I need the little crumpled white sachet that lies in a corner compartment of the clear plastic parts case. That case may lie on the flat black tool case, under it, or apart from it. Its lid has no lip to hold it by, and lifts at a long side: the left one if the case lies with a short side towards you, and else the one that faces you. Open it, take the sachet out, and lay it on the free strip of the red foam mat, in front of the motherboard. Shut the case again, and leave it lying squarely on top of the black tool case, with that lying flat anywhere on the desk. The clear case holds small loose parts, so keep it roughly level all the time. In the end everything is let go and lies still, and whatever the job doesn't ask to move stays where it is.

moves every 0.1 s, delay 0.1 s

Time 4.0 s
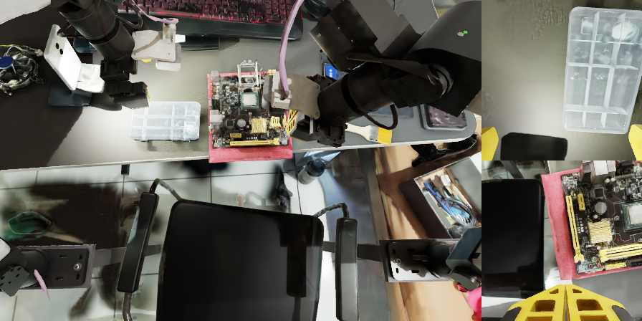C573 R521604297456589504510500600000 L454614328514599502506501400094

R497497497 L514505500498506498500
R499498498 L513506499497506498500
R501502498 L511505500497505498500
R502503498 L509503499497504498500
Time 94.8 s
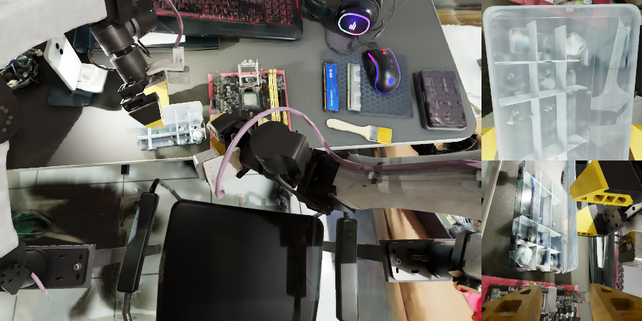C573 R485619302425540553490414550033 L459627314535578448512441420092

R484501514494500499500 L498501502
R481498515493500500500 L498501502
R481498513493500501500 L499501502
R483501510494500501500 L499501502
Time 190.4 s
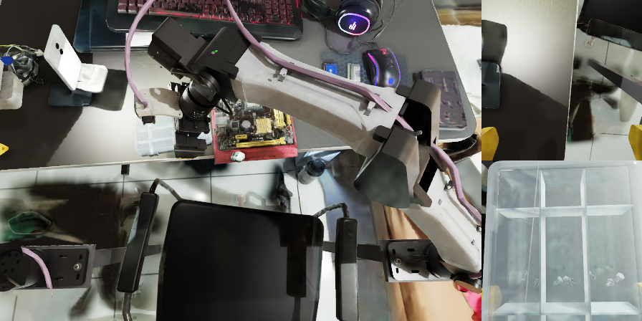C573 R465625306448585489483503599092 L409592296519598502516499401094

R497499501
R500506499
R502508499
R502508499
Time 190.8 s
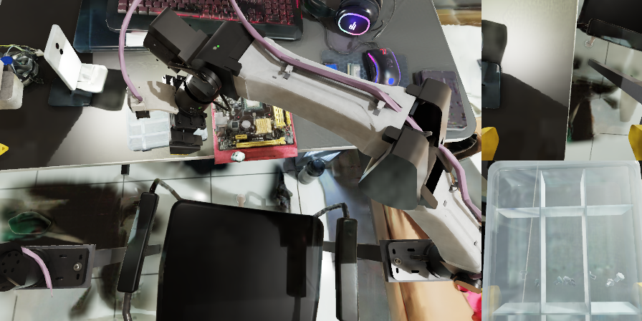C573 R464623307446583490483500599092 L409592296519598502516499401094

R502507499
R502507499
R502507499
R501506499
R501505500
R501504500
R501504500
R510501501499503499500
R520498503499506499500
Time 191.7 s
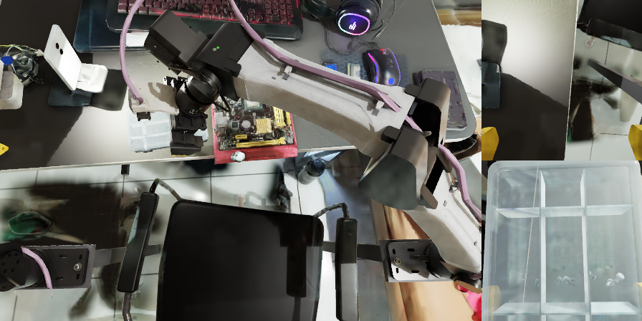C573 R465624306446584490483501599092 L409592296519598502516499401094

R534492506500511499500
R537474512503514503500
R531465518505514505500
R531468523505516506500
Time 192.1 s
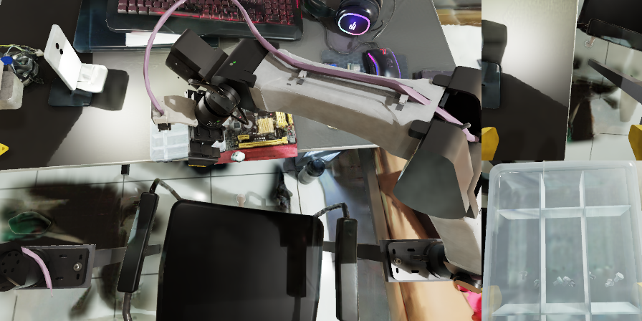C573 R478626303451587491492506600092 L409592296519598502516499401094

R531475523505516506500
R538482518504517505500
R540482518504517505500
R539479520505518505500
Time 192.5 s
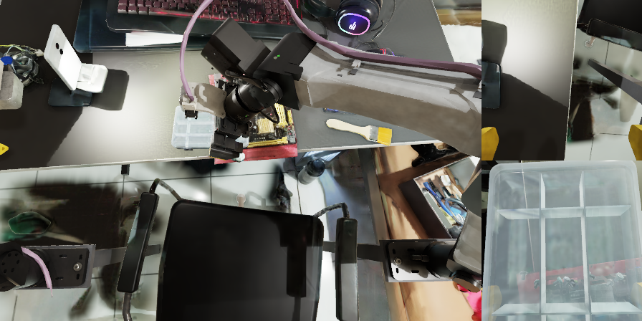C573 R491625306451587499508505600092 L409592296519598502516499401094

R538477522506518506500
R538478521506518506500
R539481520506518505500
R540484519505517504500
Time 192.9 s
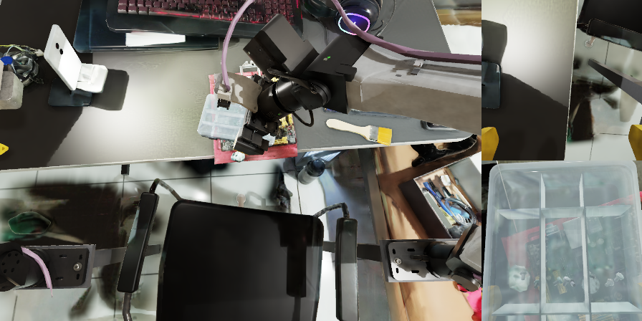C573 R505622309451586509524504597092 L409592296519598502516499401094

R541486519505517504500
R542487519505518504500
R542487518505518503500
R542487518505518503500
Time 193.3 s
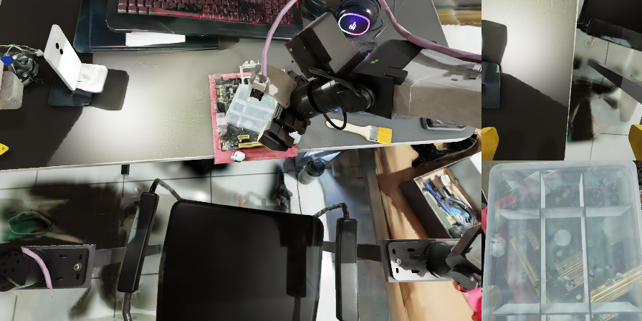C573 R519622312453586518541503591092 L409592296519598502516499401094

R542487518505517503500
R543489518505517503500
R544490517505517502500
R544490516505517502500
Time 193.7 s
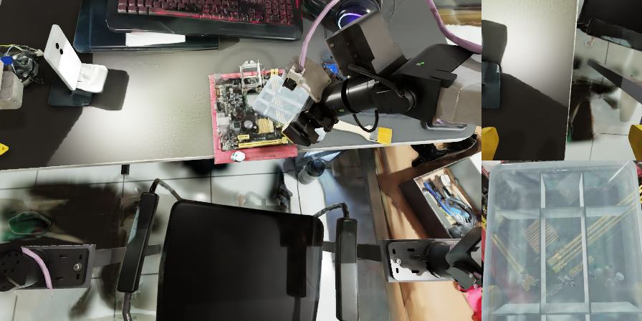C573 R533621315457586526555503583092 L409592296519598502516499401094

R544490516505517502500
R545491516505517502500
R545491516505517501500
R545492515504516501500
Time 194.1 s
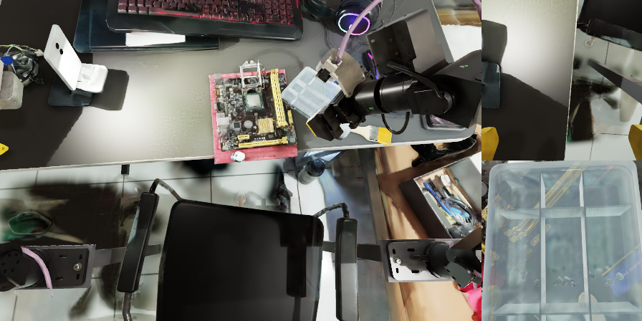C573 R548620318462586534569502572092 L409592296519598502516499401094

R545492515504516501500
R546493514504516501500
R546494512504516500500
R546495512504516500500
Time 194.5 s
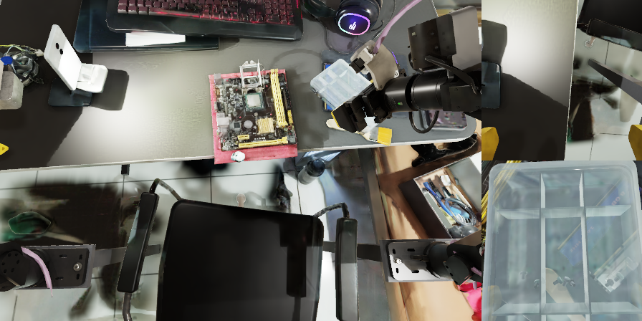C573 R562620321468585541580502560092 L409592296519598502516499401094

R547494512504516500500
R547494512504516500500
R547494512504516500500
R547495511503516499500
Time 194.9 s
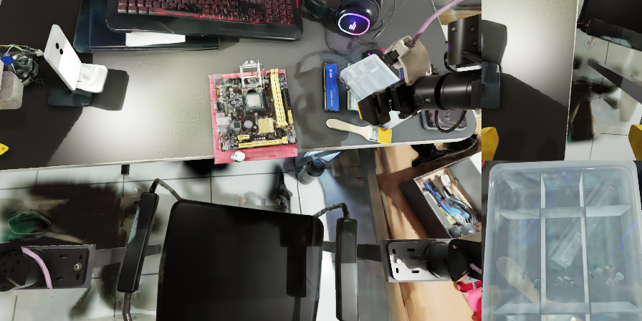C573 R577619324475585546589502545092 L409592296519598502516499401094

R547495511503516499500
R547495510503516499500
R548495510503516499500
R548495510503515499500
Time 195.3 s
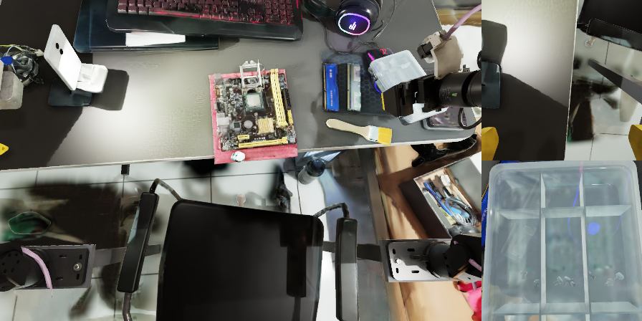C573 R591619326483585550596502529092 L409592296519598502516499401094

R548497510503515499500
R547499512503515499500
R540500512503513499500
R537503514503512498500
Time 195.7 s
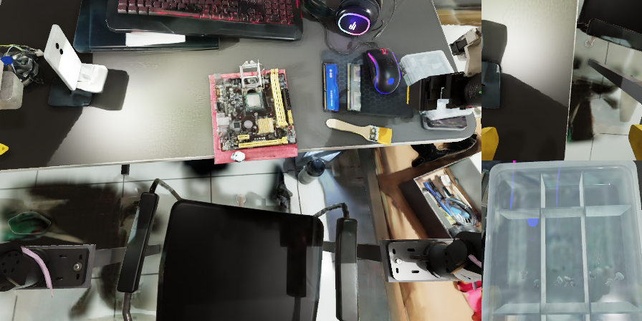C573 R605621327492586551599502513092 L409592296519598502516499401094

R535503515504510498500
R532501515504510498500
R529501515505508498500
R524500514505507498500
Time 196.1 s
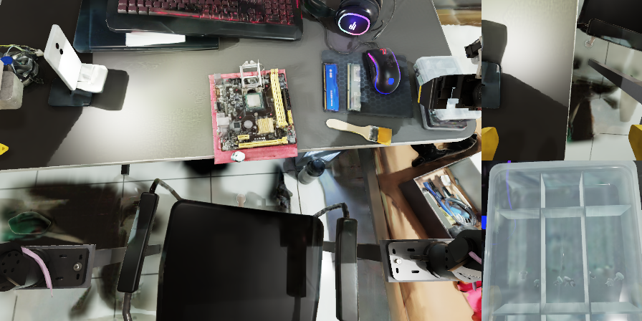C573 R614624327496586550600502504092 L409592296519598502516499401094

R521500514505506498500
R518500513504505498500
R514498511504504498500
R512499510504503498500
